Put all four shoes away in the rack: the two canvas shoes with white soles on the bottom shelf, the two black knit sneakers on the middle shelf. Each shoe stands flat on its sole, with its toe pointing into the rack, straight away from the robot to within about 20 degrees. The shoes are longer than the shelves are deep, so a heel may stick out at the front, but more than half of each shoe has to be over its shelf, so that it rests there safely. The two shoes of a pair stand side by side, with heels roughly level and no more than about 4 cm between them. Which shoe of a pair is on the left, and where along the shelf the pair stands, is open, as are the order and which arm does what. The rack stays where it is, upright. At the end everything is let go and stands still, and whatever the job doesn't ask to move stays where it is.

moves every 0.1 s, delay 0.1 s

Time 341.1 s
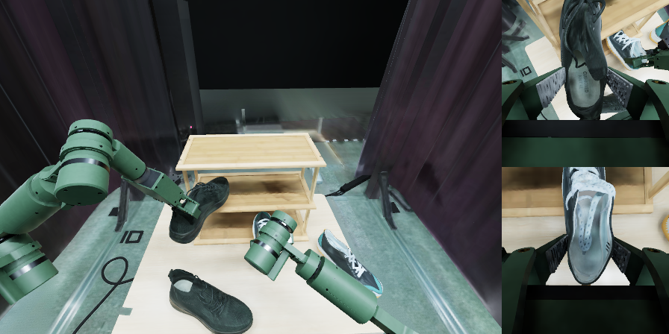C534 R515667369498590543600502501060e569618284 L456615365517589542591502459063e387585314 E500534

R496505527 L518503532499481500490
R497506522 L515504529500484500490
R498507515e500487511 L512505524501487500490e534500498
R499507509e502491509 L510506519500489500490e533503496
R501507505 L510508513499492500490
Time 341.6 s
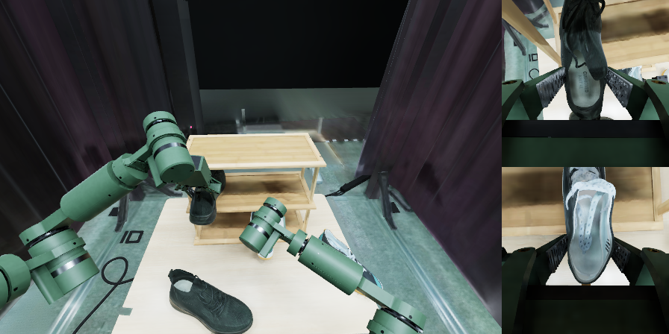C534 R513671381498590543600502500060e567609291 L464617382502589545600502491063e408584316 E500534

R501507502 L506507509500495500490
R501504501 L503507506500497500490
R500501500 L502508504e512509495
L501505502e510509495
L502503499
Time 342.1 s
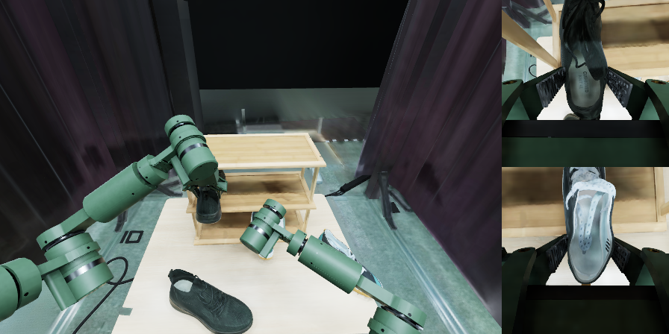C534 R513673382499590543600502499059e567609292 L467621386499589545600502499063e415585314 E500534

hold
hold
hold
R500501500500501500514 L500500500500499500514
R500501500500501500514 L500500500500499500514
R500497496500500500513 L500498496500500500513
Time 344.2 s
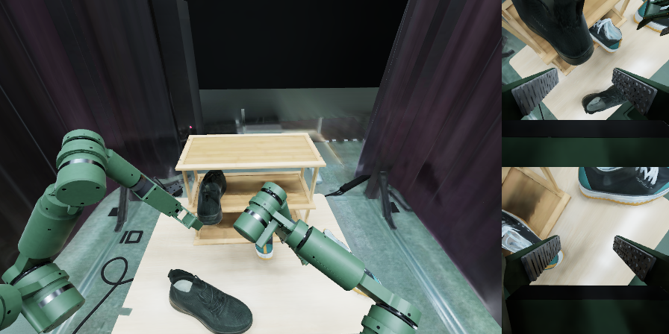C534 R539658357528594521552503415083e564606292 L457621359530589533573501431083e393603308 E500534

R525499494499529504500 L487517485498523500500
R525500495498529505500 L487516485499523500500
R525500496499528506500 L487516484499523500500
R525501496500528506500 L487517483499522500500
R525501497500529506500e520503509 L487517483499522500500
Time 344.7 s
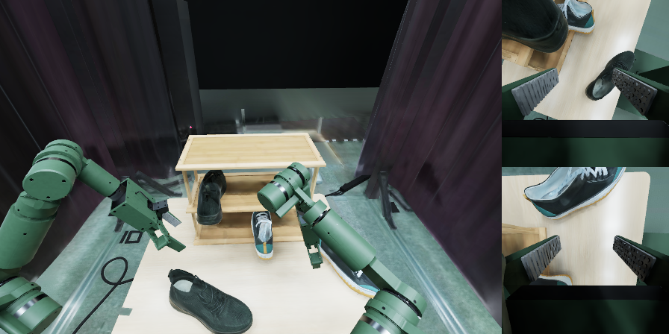C534 R553657354525597503498504400083e568605296 L451630350542589515533500406083e380608302 E500534

R526500499500528506500e522504509 L487517482499522501500
R527499502501528506500 L488517481499522501500
R526498503502529506500 L487517481499522501500
R525497504501528506500 L488516482499521501500
R525496506501528505500 L489516483499520501500
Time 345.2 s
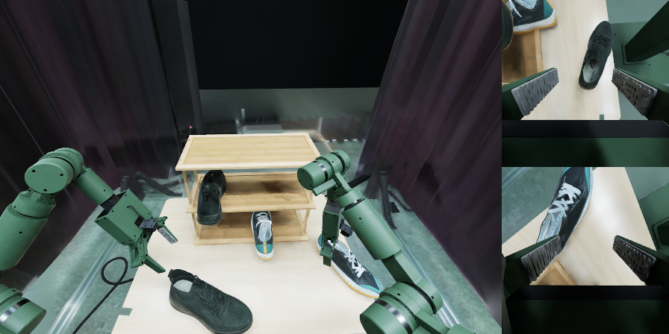C534 R567657355512599494445502417083e578607299 L444639339543590494488499401083e372608299 E500534

R521495507501524504500 L491513486499516501500
R517495506501519503500 L493510489499512501500
R511497504500513502500 L495507493500508500500
R506498503500507501500 L497504496500505500500
R503499502500503500500 L499503498
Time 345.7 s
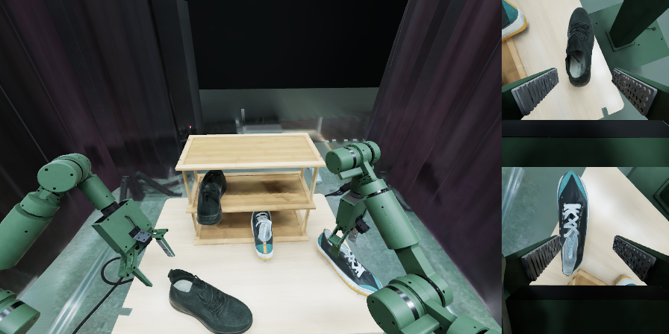C534 R576654358503600493419498442083e583607302 L440645333539590483464498407083e371608298 E500534

hold
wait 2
B504497503
B507493506
B511490507
B513487508
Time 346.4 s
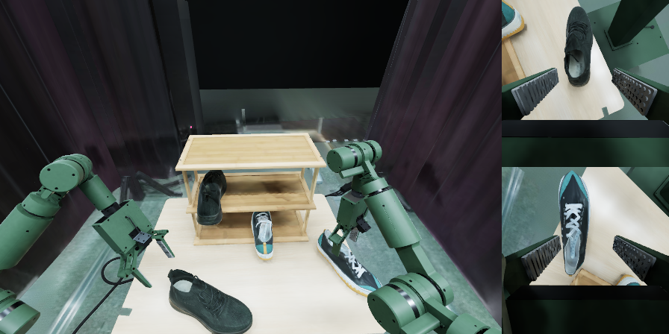C534 R577654358503600492418498443083e584606302 L440645333539590482463498407083e371608298 E500534

B514487509
B514486509
B514486509
B514486509
B514486509
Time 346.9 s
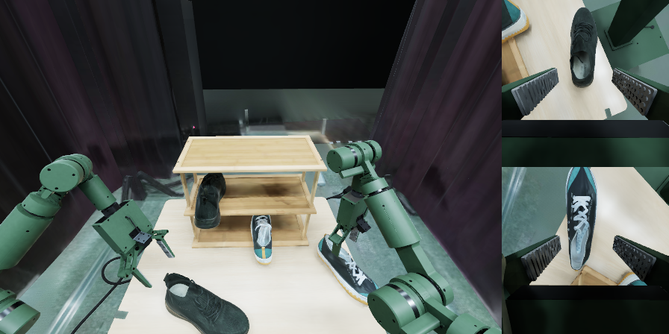C534 R577654358503600492418498443083e583606302 L440645333539590482463498407083e370608298 E500534

B510490507
B506494504
hold
hold
hold
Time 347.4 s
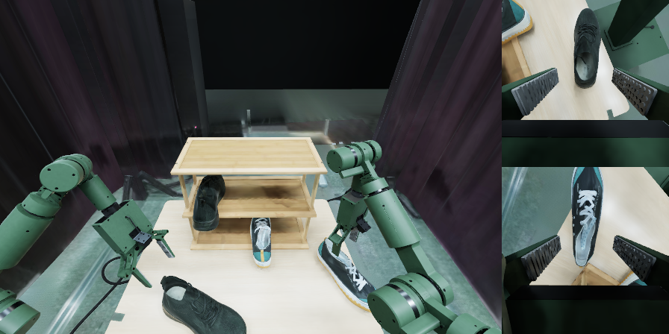C534 R577654358503600492418498443083e584606302 L440645333539590482463498407083e371609298 E500534

hold
R500505502 L502505499
R500509504 L503511498
R499519507500501500500 L507523496
R497529510 L512533494
R497531508 L514535492
R498531506 L514535492
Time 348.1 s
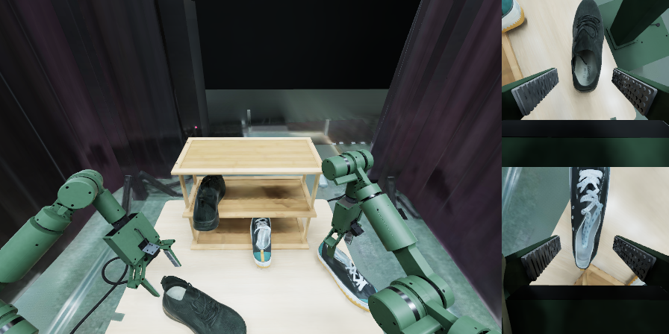C534 R575664362503600493417498444083e584608301 L444656332539591483463498407083e372614294 E500534

R498525504 L511528493
R498519502 L508520495
R499514502 L506515496
R499510501 L504511497
R500505500500500500460 L502505499499500500460
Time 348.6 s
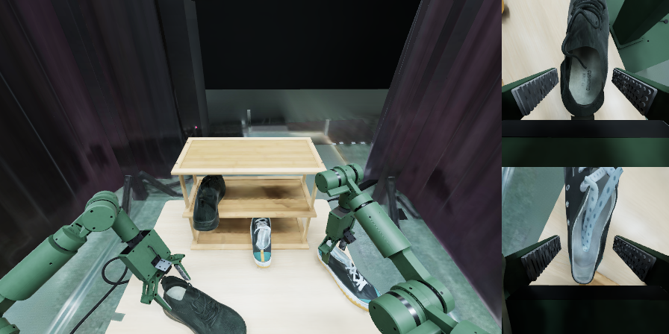C534 R574675364503600493417498444083e584609300 L449669329539591483463498407083e374620290 E500534

R501500500500500500460 L501500499499500500460
R500498500500500500460 L500497500500500500460
R500498500500500500460 L500497500500500500460
R500499500500500500460 L501499500500500500460
R500499500500500500460 L501500500500500500460
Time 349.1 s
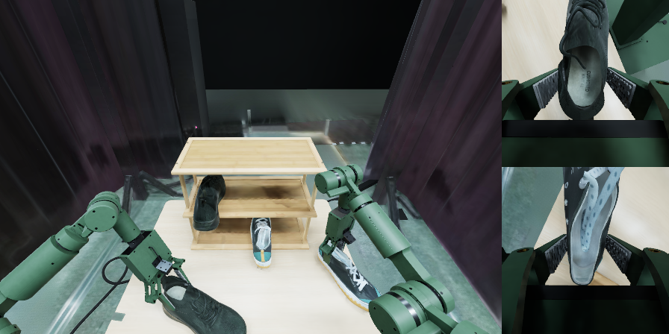C534 R574675364503600493417498444060e584609300 L449669328538590482463497407066e374620290 E500534

R500500500500500500460 L500499500500500500460
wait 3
R499496499500499500490 L500497500
R498491498500497500490 L500493501
R495490497500492500490 L502488501500497499490
R493490495500489500490 L503485502501494499490
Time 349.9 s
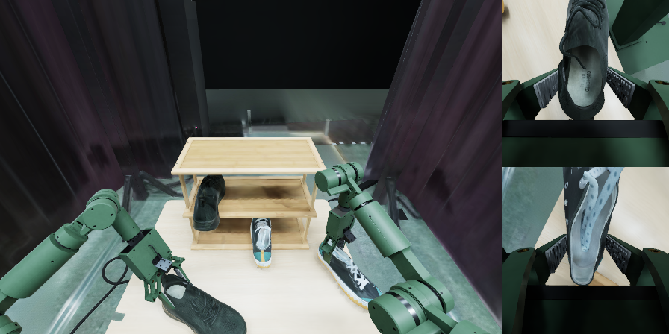C534 R573673363503600493419498441060e584609300 L449666329539590482464497407066e375619291 E500534

R491491493500486500490 L504483502501492500490
R489493492500483500490 L506481502500490500490
R487493491500481500490 L507479503500488500490
R486493490500480500490 L507477504500486500490
R485492489500477500490 L508475505501484500490
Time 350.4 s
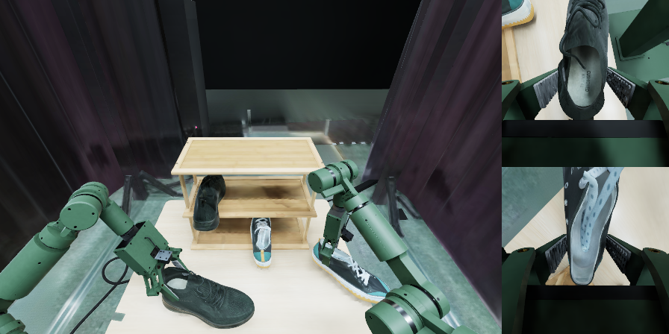C534 R567668359505600494442498419060e581610298 L452656330542590490484497401066e376619292 E500534

R485492488500475500490 L509473505501483500490
R484492488500474499490 L509471504500483499490
R483491487500472499490 L510470505500482499490
R483491486500471499490 L511471506500482500490
R483492485500470499490 L512470506501482500490
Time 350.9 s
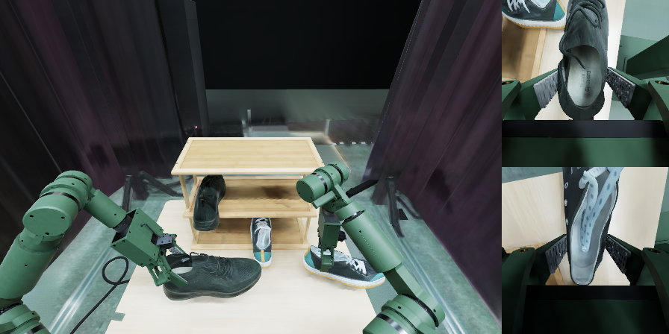C534 R559663352509600497490498400060e578613295 L457640333543590505519497402066e383617296 E500534

R483494485500470499490 L513470506501482500490
R484496484500471499490 L514471507500482500490
R484498483501471499490 L514474508500483499490
R483500483501471499490 L514476508501485499490
R486501486500476499490 L512481506501488500490
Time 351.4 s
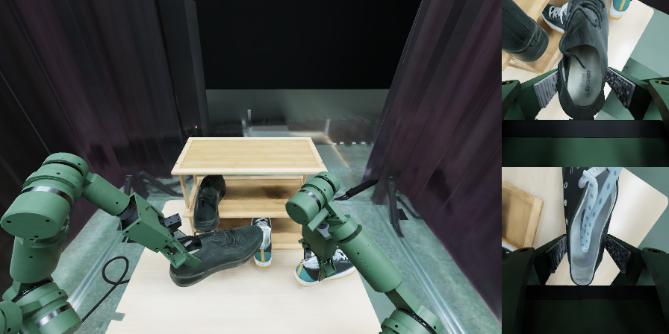C534 R549660343511599504547499412060e576616291 L464625336538590520552497415066e395610303 E500534

R490501489500480499490 L510486506501491500490
R494501493501487500490 L507491504500494500490
R496501496501493500490 L504495502500496500490
R498501498500496499490 L502498502
hold
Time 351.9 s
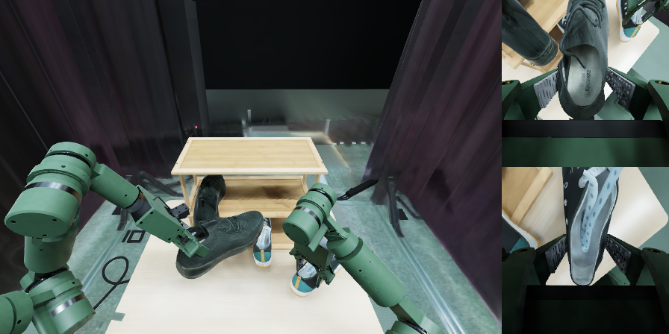C534 R545661339510599508569498428060e577618288 L468620338535590526563497423066e402606307 E500534

hold
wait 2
R499500499500497500490 L502497502500498500490
R497500497500494500490 L504495503500496500490
R495502494500486500490 L510491509500490500490
R492502492501479499490 L516488514500486500490
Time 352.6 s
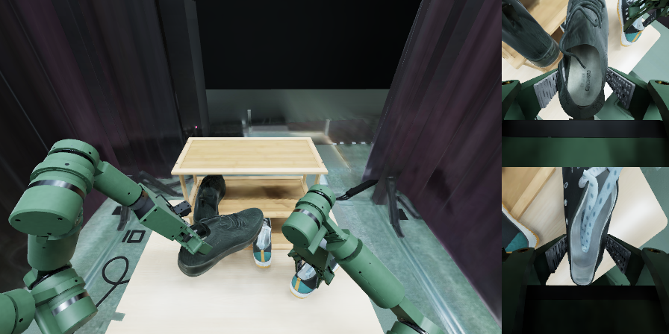C534 R544661338510599508575498434060e577619288 L470618340533590528568497427066e405604308 E500534

R492504494501474499490 L521489521500482500490
R492505496501469499490 L524491527500478499490
R495506504502470498490 L524494531501479499490
R498507512502473498490 L524498534500479500490
R503506522502480498490 L522501535500479501490
